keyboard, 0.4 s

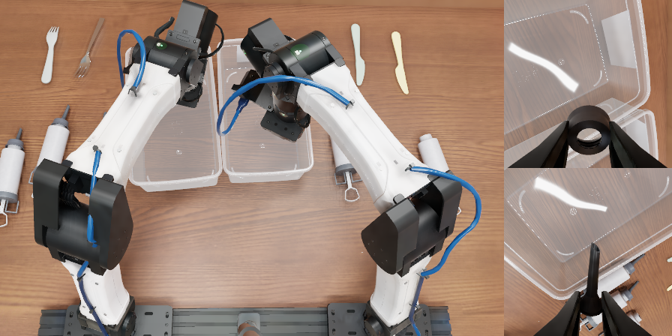R 102 710 330, 12 98 14, 45 -18 87, 19. L -98 737 430, -8 90 44, 21 -42 88, 32. Camera 892, 4 95 32, 100 -4 0

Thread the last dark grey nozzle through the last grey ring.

R> d14 r60 s5 i6 q15 l2 x7 L> d9 r34 s19 i13 e9 j2 x7
